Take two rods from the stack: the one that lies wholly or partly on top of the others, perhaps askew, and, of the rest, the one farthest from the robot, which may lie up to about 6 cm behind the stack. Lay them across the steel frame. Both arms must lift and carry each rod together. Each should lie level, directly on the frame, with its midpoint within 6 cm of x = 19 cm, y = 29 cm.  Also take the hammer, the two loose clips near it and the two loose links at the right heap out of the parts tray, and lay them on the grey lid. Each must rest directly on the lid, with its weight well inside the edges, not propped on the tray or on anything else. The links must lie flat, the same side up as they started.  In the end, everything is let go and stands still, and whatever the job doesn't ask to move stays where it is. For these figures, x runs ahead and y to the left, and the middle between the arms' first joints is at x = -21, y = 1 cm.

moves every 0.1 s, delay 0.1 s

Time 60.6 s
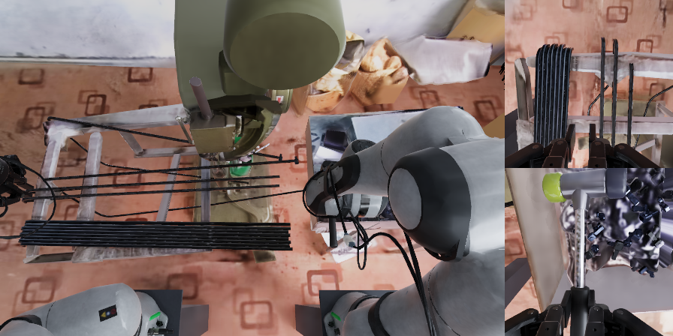C568 R565755311498598481600501492022e568585277 L354700313500600500494500600019e415574229

R500499499500500500479
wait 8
R500476504
R501453509
R505437514500501499490
R510426521502502498490
R521433527504506496490
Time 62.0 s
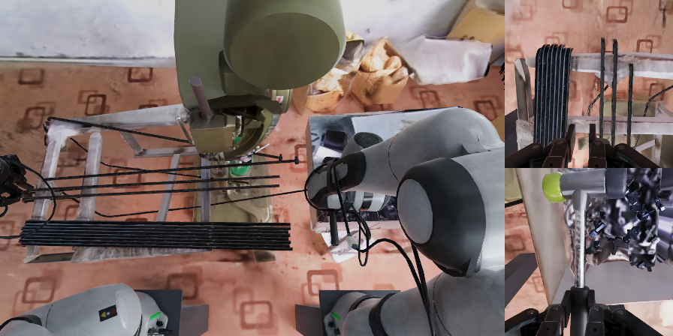C568 R565748312497597478600502492022e569582271 L354700313500600500494500600019e415574229

R530446528505509495490
R527466521504508495490
R534482521504510494490
R539491524503511493490
R546495529503513492490
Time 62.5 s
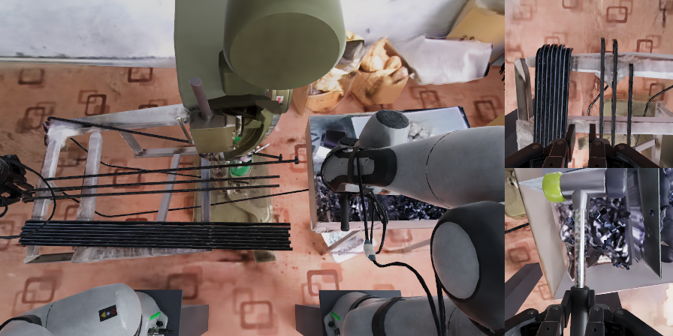C568 R572734320496598482599501483022e573577258 L354700313500600500494500600019e415574229

R539496527503511493490
R541499529503511492490
R542501531503512492490
R546502535504514492490
R541502532503511493490
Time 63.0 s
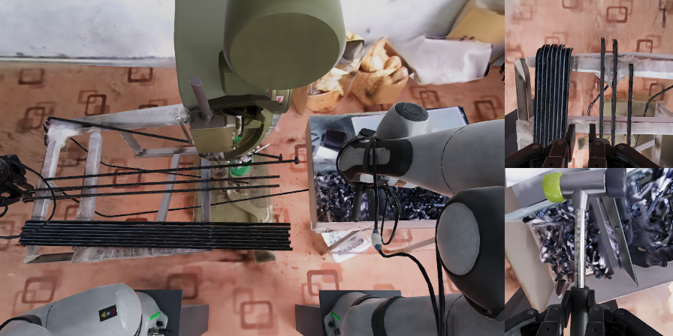C568 R583733327498599485595497469022e575578260 L354700313500600500494500600019e415574229

R544502533504511492490
R546503534504512492490
R549502536504514491490
R542501531504511492490
R544501532504511492490
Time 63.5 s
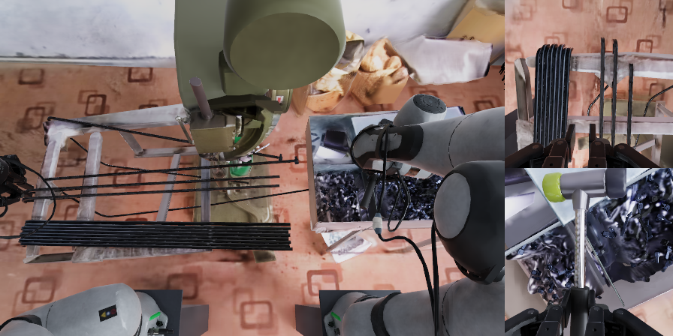C568 R597734336500599489588495453022e578580267 L354700313500600500494500600019e415574229

R546502533504512492490
R550501536505514492490
R544501531504511493490
R545501532504512493490
R545501533504513494490
